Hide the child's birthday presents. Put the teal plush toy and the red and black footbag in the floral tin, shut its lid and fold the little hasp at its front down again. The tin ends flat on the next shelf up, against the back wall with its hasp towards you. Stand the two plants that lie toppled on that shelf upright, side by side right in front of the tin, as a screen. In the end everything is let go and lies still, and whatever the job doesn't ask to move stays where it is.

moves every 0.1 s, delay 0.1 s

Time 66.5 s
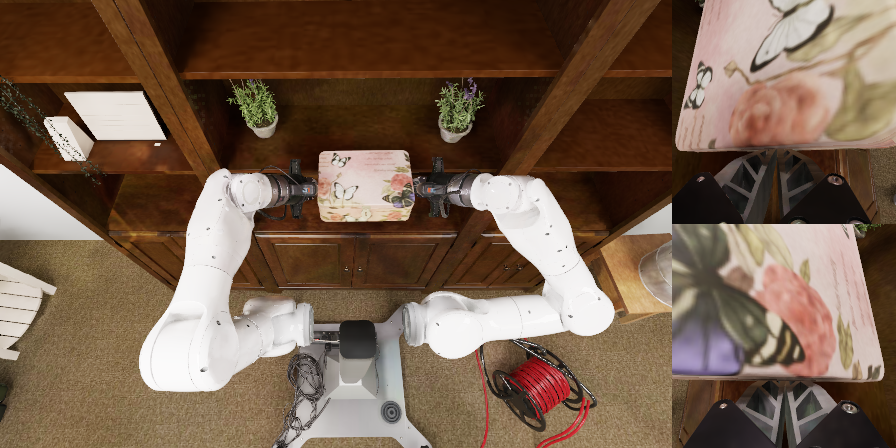C561 R550695386447566553501437578000e635692304 L488696383551568552503559419000e449635266

R490501523500497500500 L514494527501503497500
R490501528499497499500 L515494531502504497500
R489500528499496500500 L516493531502504498500
R489499529500496500500 L517493533502503498500
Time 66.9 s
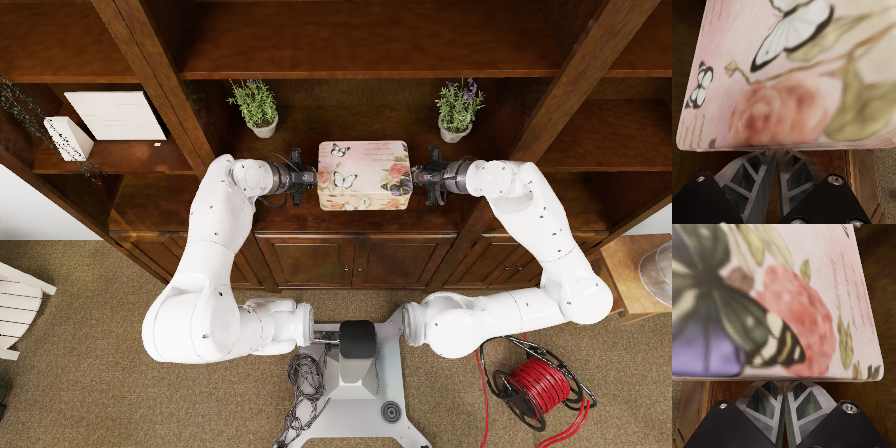C561 R550695397447566553501438578000e634688310 L487696394551568552504559419000e449632277

R489499527500497500500 L518492531502504498500
R488499527500497500500 L518492531502504497500e496499534
R487499529500496500500 L518492532502504497500e496500535
R486499527500496500500 L519492530502504497500
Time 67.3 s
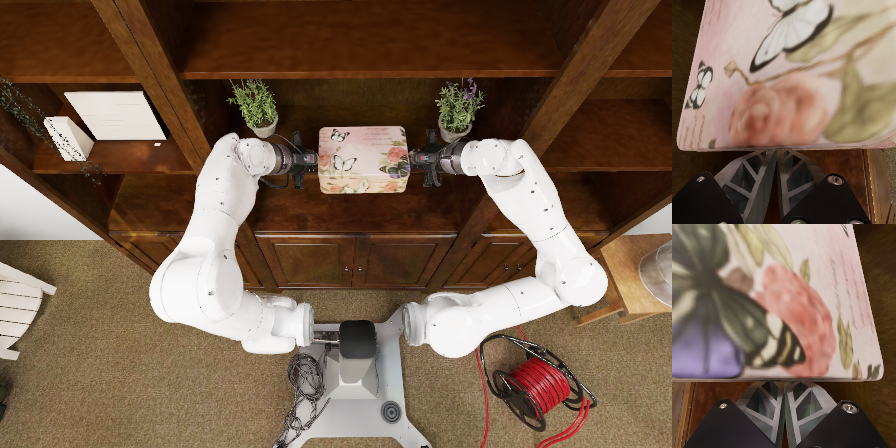C561 R549695411448566553501438578000e631684317 L487696408551569552503559419000e449631291

R485498526501496501500 L519492530502504497500
R484498528501495501500e487484519 L520492532502504497500
R484499526500496500500e486483519 L521493530501504497500
R484498526500496500500 L521492530502504497500
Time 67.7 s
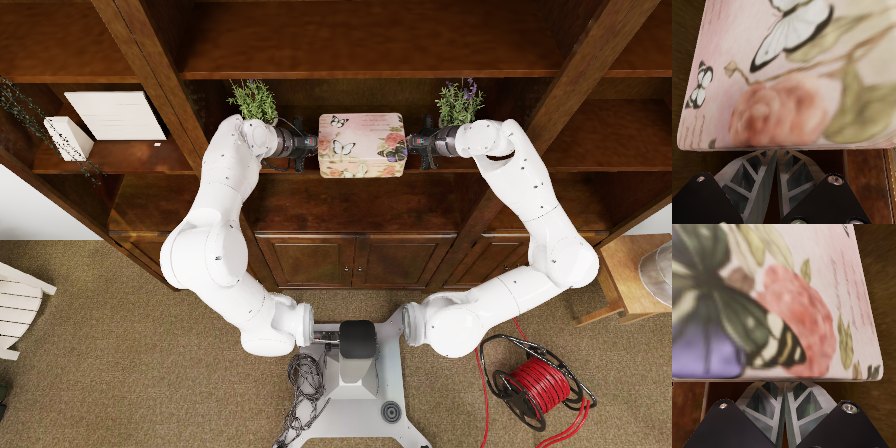C561 R549696425448566554501438578000e626679325 L486697422550569552504559419000e448632305

R482497528500495501500 L521492532502504497500
R483498527500496501500 L522492530502504496500
R482497527501496501500 L523491531502504496500
R481496528501495501500 L523491532502504497500
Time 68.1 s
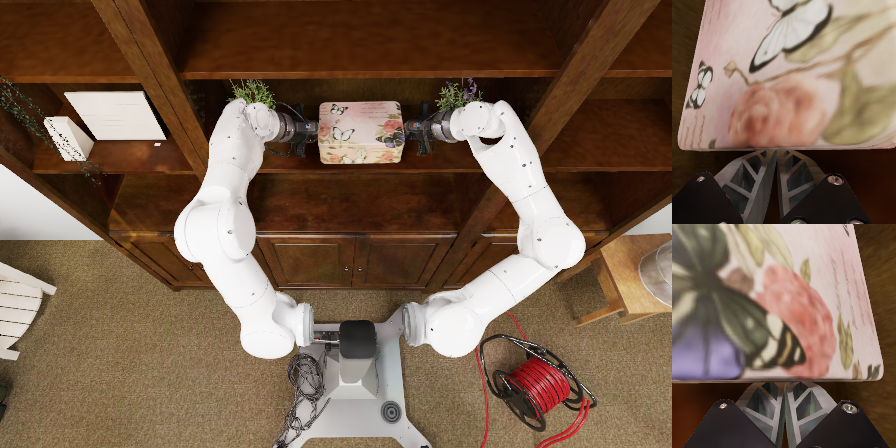C561 R548697439448567553501438579000e619676333 L486698436550569552504559419000e449636318

R480496527501495501500 L524491530502504496500
R480498522501495501500 L524492525502504496500e501516527
R479500516501495502500 L523494521502504496500
R478499511500495502500 L523494516502505496500
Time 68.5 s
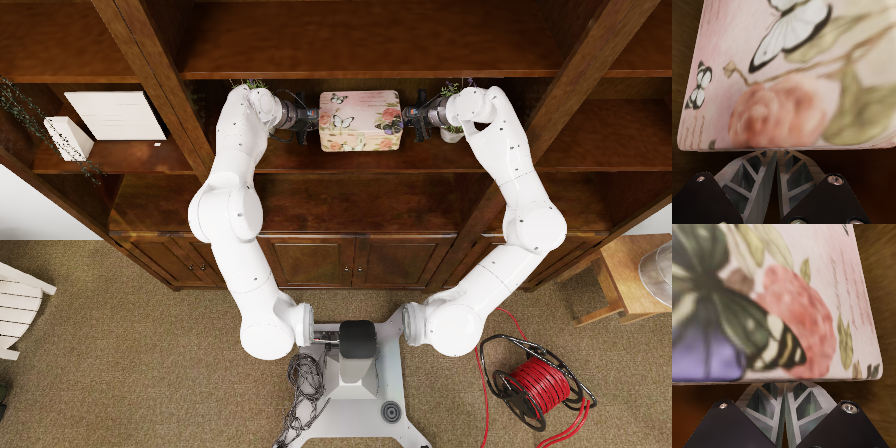C561 R548698452449567554501438578000e612674341 L486700448550569553504559419000e450642330

R477497508501495501500e485493510 L523493512502504496500
R477496503501495502500e489493506 L523491506502504496500
R478498500501495502500 L524493502501504496500
R477499498501494502500 L523496501501504496500
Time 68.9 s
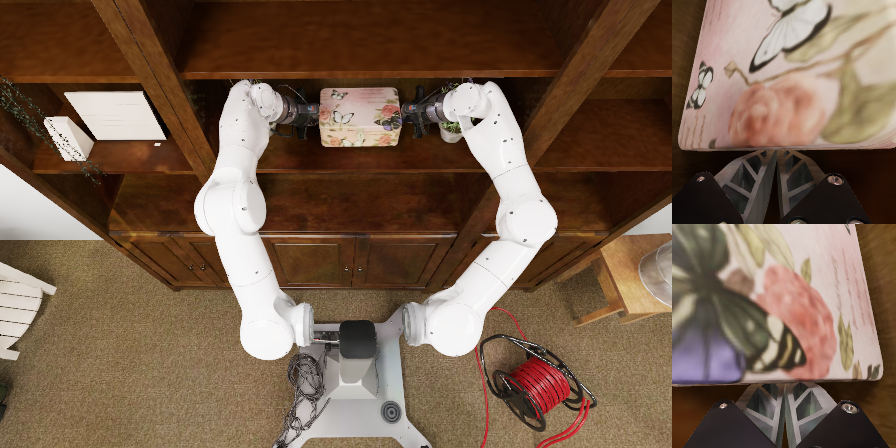C561 R548700457449567554501438579000e608673344 L485701454550569553503559419000e450646335

R477500498501494502500 L522497501501504496500
R477499497501495502500 L522496501502504496500
R477499497501495502500 L523496500502504496500
R476500497500495502500 L522498500501504497500
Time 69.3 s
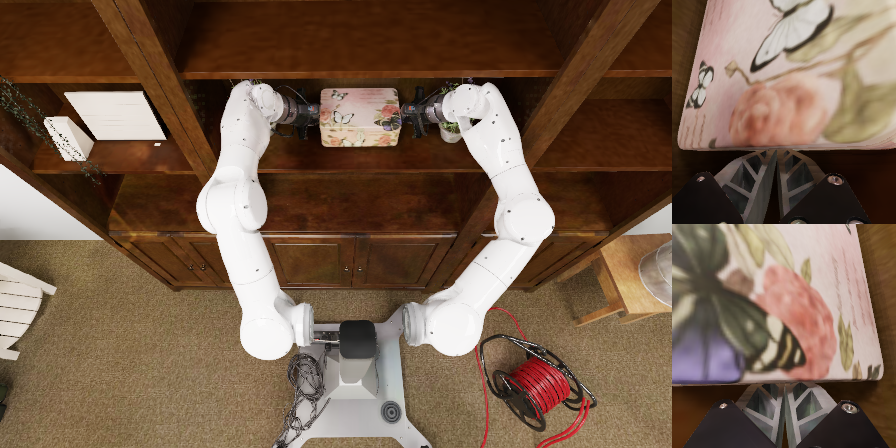C561 R548702458449567554501438578000e607674345 L485703456550569553504559419000e450647337

R476499496500494502500 L522497499501504497500
R476496494501494502500 L522494498502504497500
R476495493501494502500 L522493496502504497500
R476495493501494502500 L521493495501505497500
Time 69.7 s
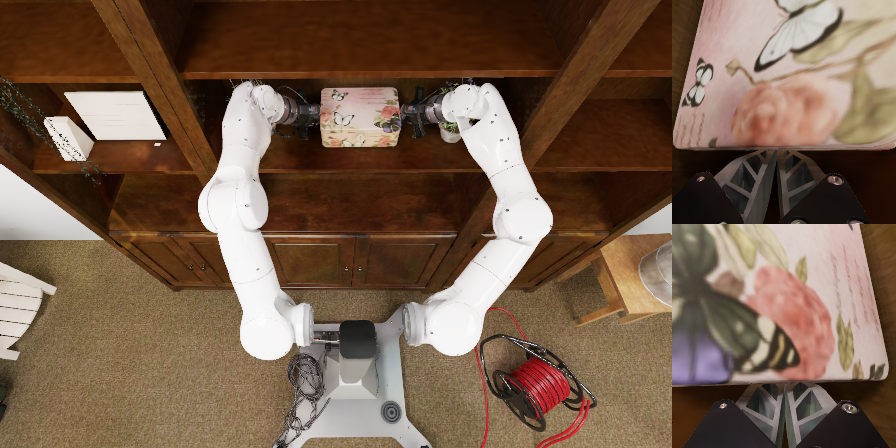C561 R548704460449567554501438578000e607674346 L486704457550568553504560420000e450648338

R475495493501494502500 L521493495501505497500
R475495492500494502500 L521492497501504497500
R475495492500494501500 L521493496501504496500
R475495492501494501500 L521493496501504496500
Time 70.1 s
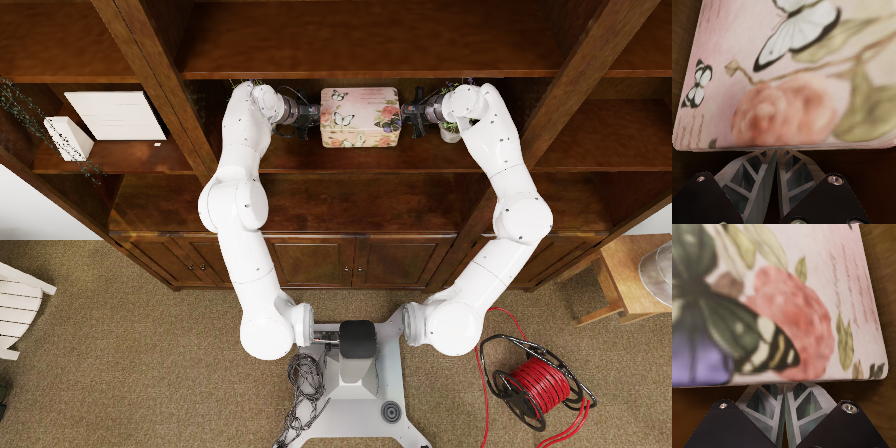C561 R548704460449567554501438578000e607674346 L486704456550569553503559420000e450648338

R475495492501494502500 L521493496501504496500
R475495492500494502500 L521493496501504497500
R476495492500494502500 L522493496501504497500
R476495492500494502500 L521493496501504496500
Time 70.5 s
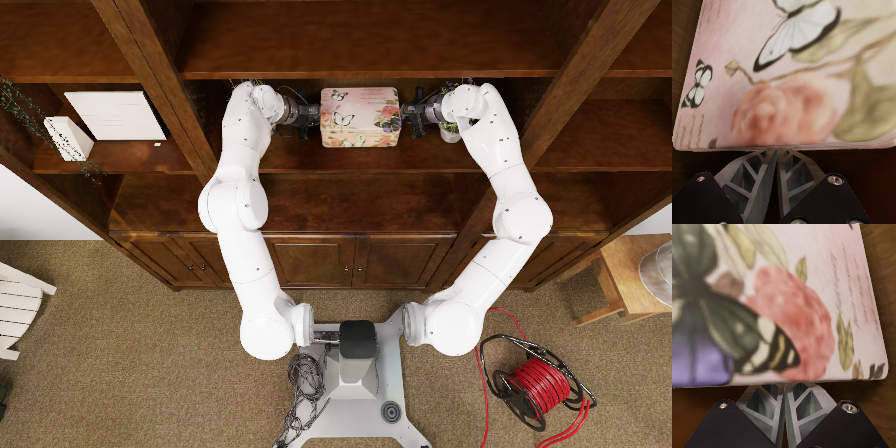C561 R548704460449567554501438578000e607674346 L486704456550569553503559420000e450648338

R475495492501494502500 L521493496501504496500
R475495492501494502500 L521493496501504497500
R487497495500494502500 L510494498501504497540
R499498498500494502500 L500496500501504497540
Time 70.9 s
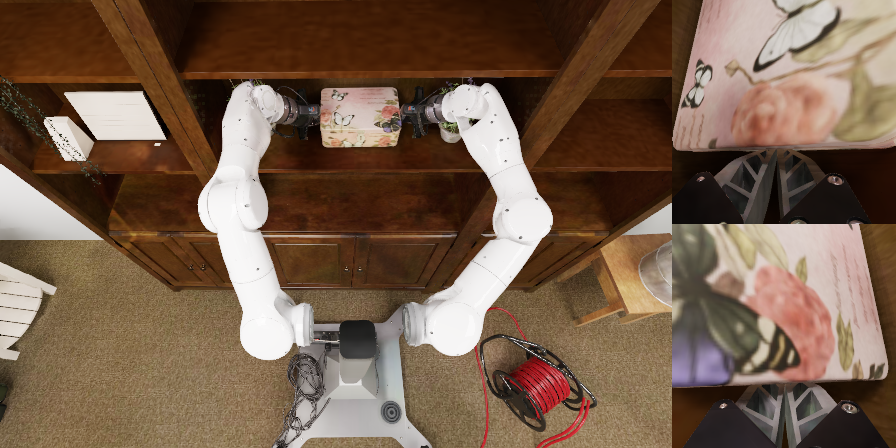C561 R548704460449567554500438578000e607674346 L486704456551569552503559420005e450648338

R509498499500496502500 L490496501501503497540
R520498501 L481499500500501498540
R517492499504506505500 L481496498500493495540
R508486496507511510500 L488494493500487491528
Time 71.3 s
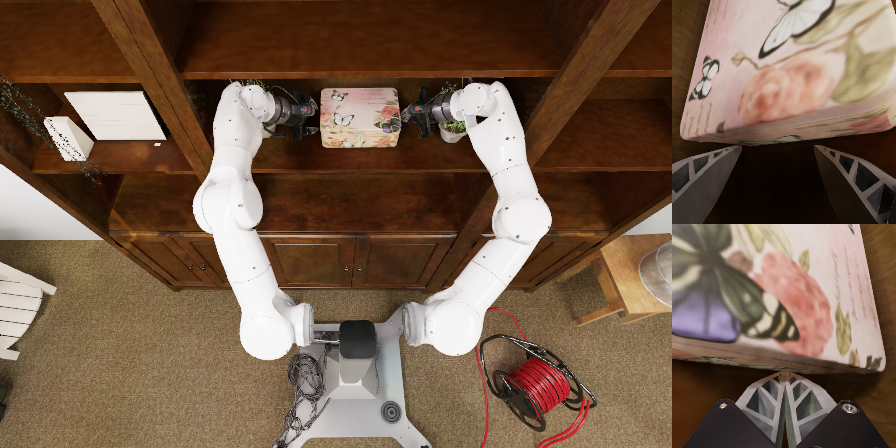C561 R552703459445565553500437578000e608675345 L481703456554566552504560420066e446649338

R498484489507510511500 L494494488499486489512
R495485488507510511500 L493497487498486489500
R495484489507511511500 L492497487498486489500
R495485488507511512500 L492496487498486489500
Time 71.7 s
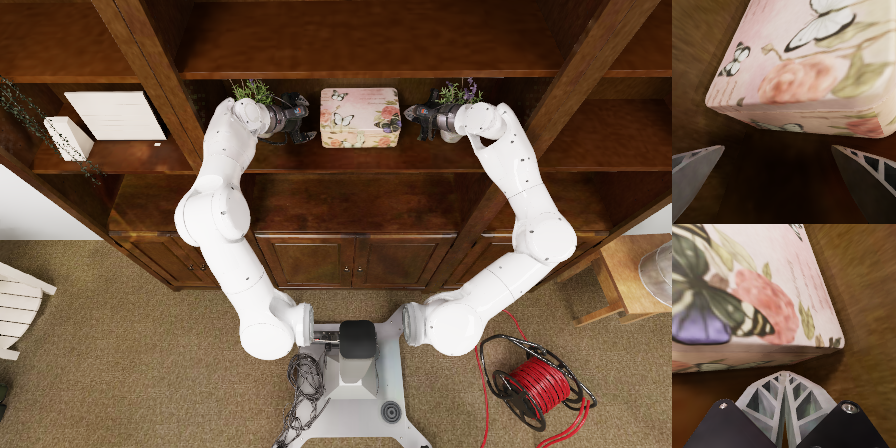C561 R554696457447550568524432569000e620680335 L478700453552558563529557423085e442643327

R493486487506510512500 L491496487498486489500
R493489486505510512500e513509480 L490495487499486489500
R488489484504510513500 L489495486499486489500
R487493483502509514500 L488496485499486490500
